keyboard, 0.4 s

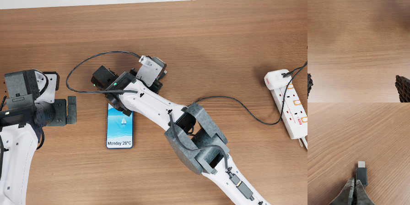R 11 891 424, 54 54 64, 77 -1 -64, 0. L -259 792 286, -1 90 44, 100 0 1, 89. Camera 906, 0 93 36, 100 0 0

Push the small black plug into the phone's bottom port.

R> r13
